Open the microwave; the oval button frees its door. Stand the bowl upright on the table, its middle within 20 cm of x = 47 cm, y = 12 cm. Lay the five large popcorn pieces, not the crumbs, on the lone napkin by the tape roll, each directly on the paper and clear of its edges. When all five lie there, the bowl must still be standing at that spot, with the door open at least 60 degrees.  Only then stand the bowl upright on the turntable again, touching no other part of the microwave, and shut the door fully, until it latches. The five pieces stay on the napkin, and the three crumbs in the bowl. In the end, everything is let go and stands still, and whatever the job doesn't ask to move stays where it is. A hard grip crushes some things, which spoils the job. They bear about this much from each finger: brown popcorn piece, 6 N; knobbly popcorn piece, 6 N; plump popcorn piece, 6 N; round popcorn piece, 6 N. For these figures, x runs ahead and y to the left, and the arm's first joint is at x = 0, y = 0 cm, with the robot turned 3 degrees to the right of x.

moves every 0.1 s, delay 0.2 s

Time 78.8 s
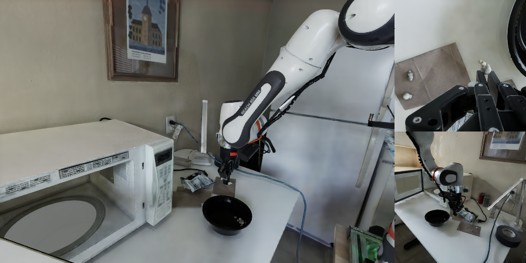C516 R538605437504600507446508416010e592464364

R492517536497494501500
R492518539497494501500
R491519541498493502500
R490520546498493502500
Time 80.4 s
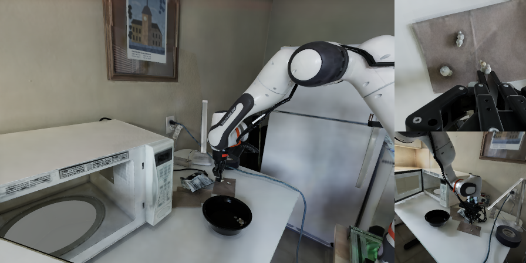C516 R535621466506600505457507410010e583484383

R496513503499499504508
R497513502499499504500
R497513501499499504500
R498512502500499503500
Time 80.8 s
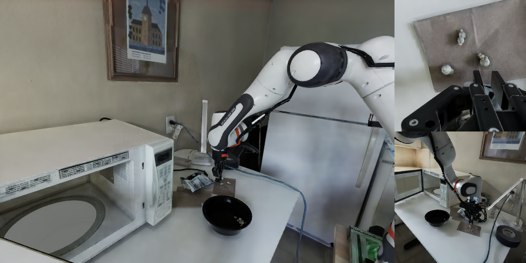C516 R534621466505600505457507410019e583485384

R499509502
R498504501
R498500500
R498498500
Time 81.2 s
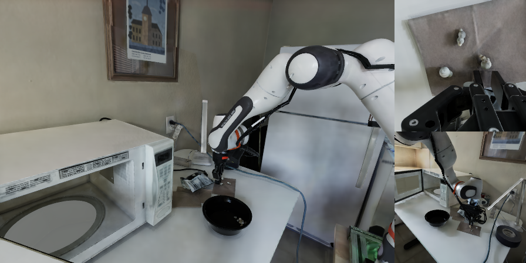C516 R534625467503600505458505409019e583486385

R499486500
R501474499
R503457491498499500500
R505442481496498500500
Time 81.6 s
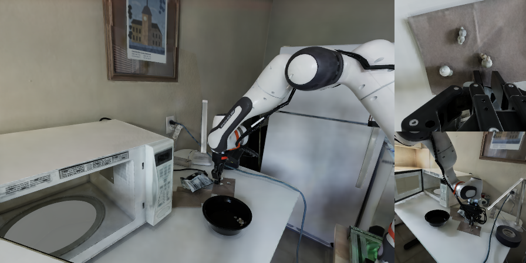C516 R533623468502600506458506409019e583485385

R509449464493496501500
R512462449491495502500
R516477438489494502500
R517488447491495501500
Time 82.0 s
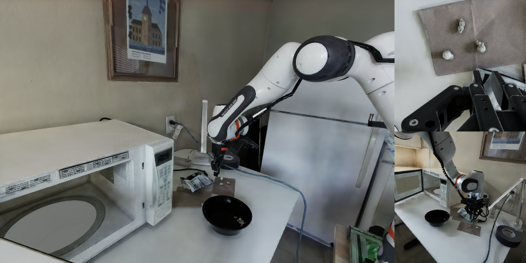C516 R531610464499600502461502408019e587479382

R518492447491495501500
R517493446491495502500
R517493441490494502500
R516491450492495502500
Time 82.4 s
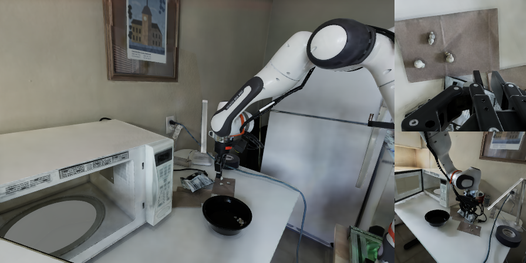C516 R533609451496600494466493406019e591473378

R516490449492495502500
R517489447491494502500
R517490442490494502500
R516490452492495501500
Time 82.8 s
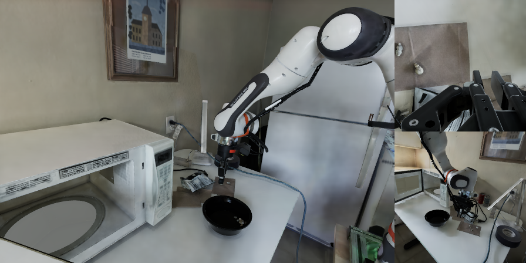C516 R534609439494599486472485405019e594469375

R516490451492495501500
R517490448491494502500
R517491443490494502500
R517491453492495502500
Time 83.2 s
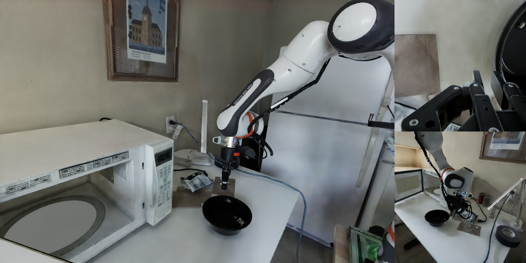C516 R536609426492597477478476405019e597466372

R517491453493495502500
R517490450492495502500
R517490445491494502500
R516490455493495501500
